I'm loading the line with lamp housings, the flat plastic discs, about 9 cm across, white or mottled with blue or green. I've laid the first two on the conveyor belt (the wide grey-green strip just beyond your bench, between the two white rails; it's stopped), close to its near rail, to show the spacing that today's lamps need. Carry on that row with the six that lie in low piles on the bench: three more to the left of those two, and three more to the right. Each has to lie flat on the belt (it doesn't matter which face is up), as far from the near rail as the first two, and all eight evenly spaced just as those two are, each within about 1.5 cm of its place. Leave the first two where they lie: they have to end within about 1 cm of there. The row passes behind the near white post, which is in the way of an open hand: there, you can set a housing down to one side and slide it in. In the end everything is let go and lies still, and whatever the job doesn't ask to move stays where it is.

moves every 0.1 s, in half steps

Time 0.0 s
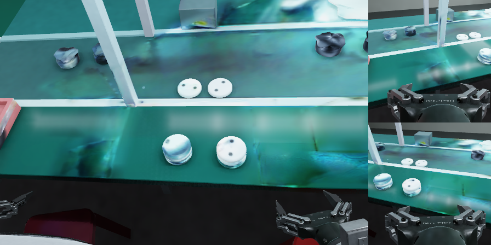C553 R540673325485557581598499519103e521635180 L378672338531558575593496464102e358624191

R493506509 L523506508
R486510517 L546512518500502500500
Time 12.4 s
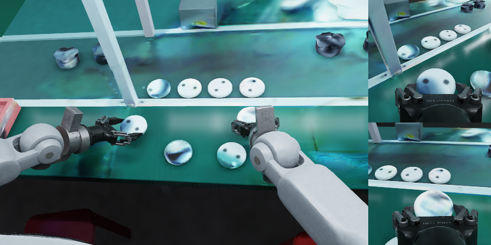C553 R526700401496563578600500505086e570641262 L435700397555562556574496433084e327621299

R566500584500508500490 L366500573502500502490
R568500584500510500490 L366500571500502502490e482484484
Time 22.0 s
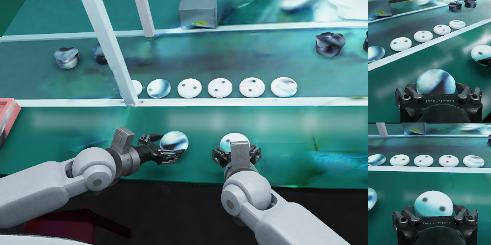C553 R511703379500562578600500501085e568645250 L470703381551562559577497436084e346644299

R533498527 L454496524500496500490
R567496554 L412494546502488500490
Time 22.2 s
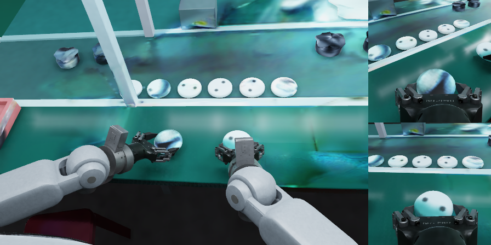C553 R514703382498562578600501502085e569644251 L463703384550562560579496438084e342641298

R589494570500504498490 L387492559502482500490
R608492582500506498490 L369494564500478502490
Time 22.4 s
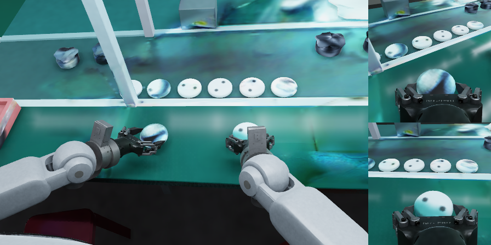C553 R520703387499563578600500501085e570642253 L454702389547562563582497442084e338639297

R608492586500506498490 L370494566500476500490
R614494586500508498490 L366494569500472500490
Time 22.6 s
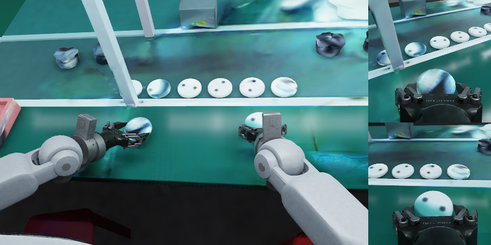C553 R533702398501563578600500499085e571640258 L438701397540562567587497451084e333635294

R612494586500508500490 L364496567500472500490
R612494586500506500490 L368494570500472500490
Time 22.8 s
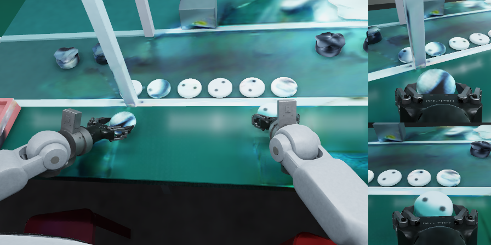C553 R543702406502563578600501497085e571639263 L425700404534562571592496460084e330632292

R612494586502506498490 L366496573500470502490
R612496584502506498490 L384496591500472502490
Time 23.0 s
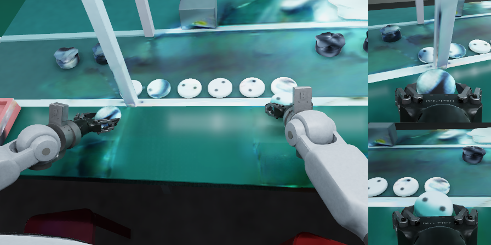C553 R554701415503562578600500496085e571638269 L413700412526562574595497469084e329631293

R608498582500506500490e494478571 L398496610500474500490
R610496584500506500490e491474577 L430496633500478500490
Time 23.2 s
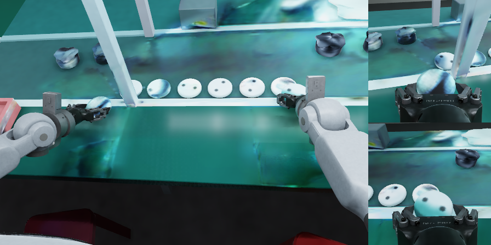C553 R564701423504562578600500495085e570636276 L405699424520562576597497477084e332632296

R612494584500506498490 L451502641500480502490
R601514575 L473510641500486500490e584524581
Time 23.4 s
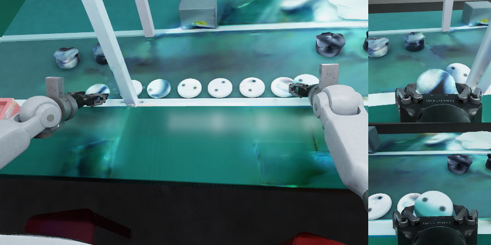C553 R574700432505562578600500494085e568633284 L403699438516562577598496482084e340634304

R593530568 L474524635498492500490e586512582
R562556538 L474556593498494502490
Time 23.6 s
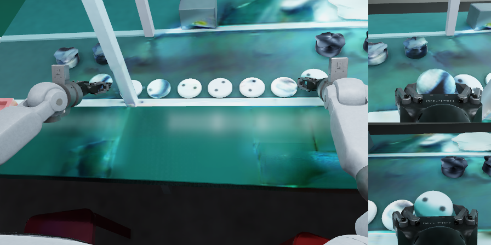C553 R579702437505562579600500494085e565632291 L403700448516562577598496483084e346635310

R540568516 L473578553498494502490
R514564501 L481584512
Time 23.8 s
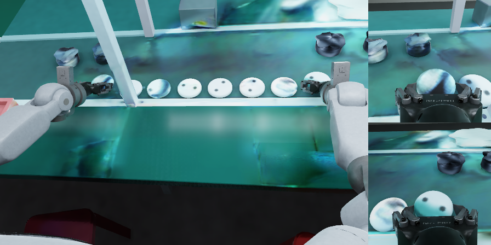C553 R583710439506562578600500493085e560632297 L401709455515562577599496484084e353637315

R508546497 L486556503
R504522500500500500514 L490526503500500502514
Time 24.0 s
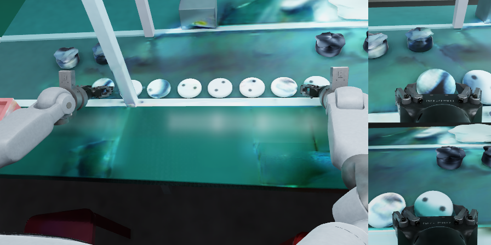C553 R584714439506562578600500493086e558633299 L400713455514562577599497485084e355637315

R502510500500500500511 L498516498500500502513
R500504500498500500509 L498506500500500500510
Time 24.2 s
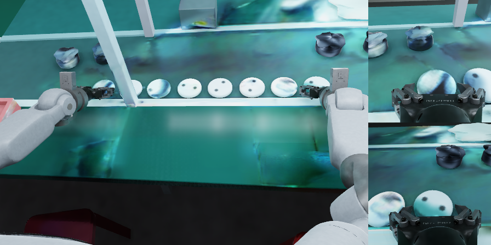C553 R584714439506562578600500492094e558633299 L399714455514562577599497485094e355637315

L500504498
hold
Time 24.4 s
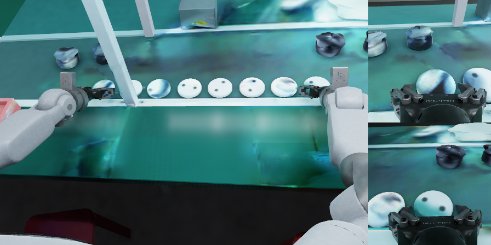C553 R584714439506562578600500492095e558633300 L400714455514562577599497485095e355638315

hold
hold
R498484482 L494484482
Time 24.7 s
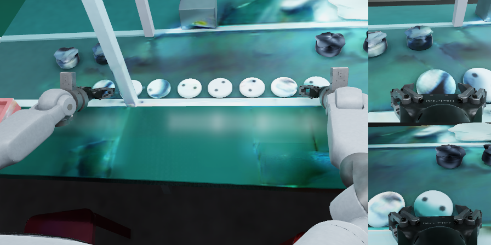C553 R584714439506563578600500492095e559633298 L399714454514562577599497485095e354637315

R497466464 L493466465
R496434432502500500506 L494434436502500500506
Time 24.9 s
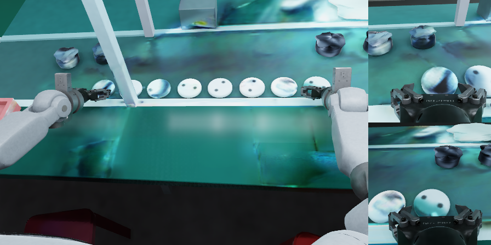C553 R585710434507563577600500491096e564633291 L396710450512563577599498486096e348637311

R486414413502498500506 L502410413502502498506
R481410405502496500505 L505408405502504498505
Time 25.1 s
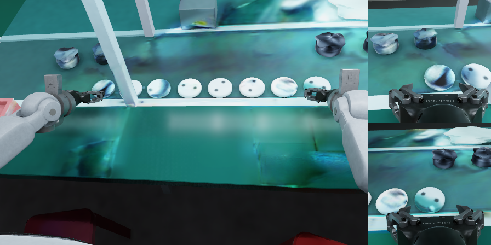C553 R584702424507563577600500491100e572631279 L394702441512563577599498487100e340635304

R480416409 L508412409
R483442427 L511438425
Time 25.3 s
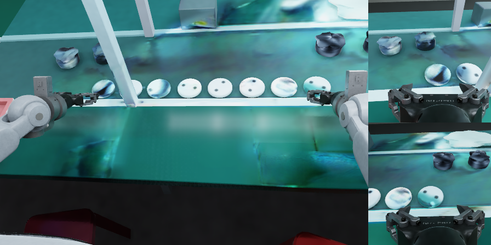C553 R583694416506563578600500492101e578628269 L394695432512563577599497486101e333632298

R487458445 L509454445
R489480471 L509476471
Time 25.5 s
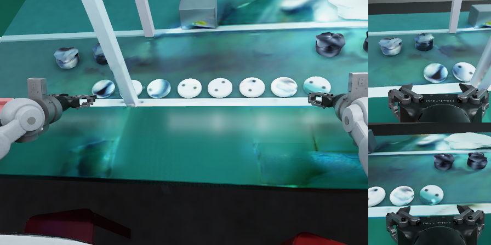C553 R582691411506563578600500492101e580626264 L394691427513562577599497485101e330630295

R497492490 L507490491
L504498500
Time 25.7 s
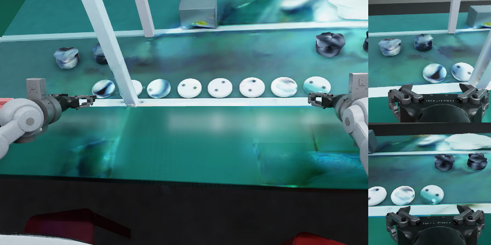C553 R581691411506562578600500493101e581625263 L395691427514562577599497485101e329630294

Le496492504
Le496492504
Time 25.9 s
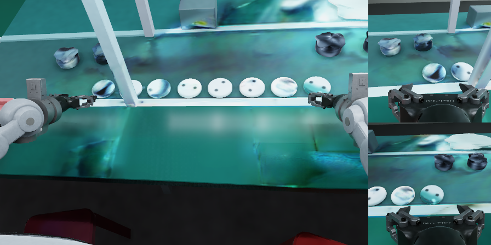C553 R581691411506562578600500493101e581625263 L395691427514562577599497485101e329629295

hold
hold
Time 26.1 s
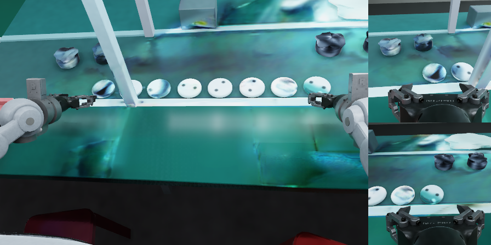C553 R581691411506563578600500493101e581625263 L395691427514562577599497485101e329629295

hold
hold
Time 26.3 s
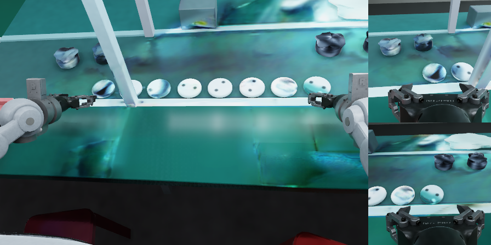C553 R581691411506563578600500493101e581625263 L395691427514562577599497485101e329629295

hold
hold
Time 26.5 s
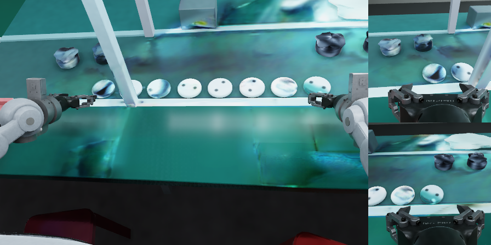C553 R582691410506563578600500493101e581625263 L395691427514562577599497485101e329629295

hold
hold
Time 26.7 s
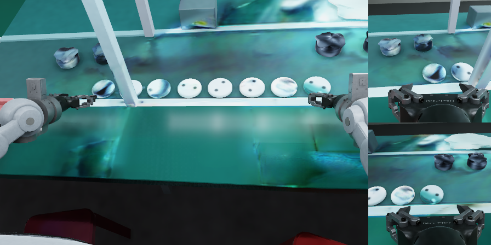C553 R582691410506563578600500493101e581625263 L395691427514562577599497485101e329629295

hold
hold
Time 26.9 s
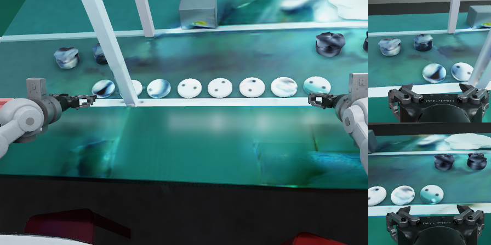C553 R582691410506563578600500493101e581625263 L395691427514562577599497485101e329629295

hold
hold
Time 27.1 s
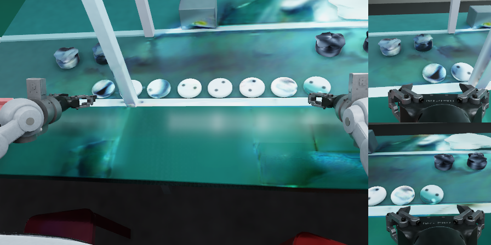C553 R582691410506563578600500493101e581625263 L395691427514562577599497485101e329629295

done
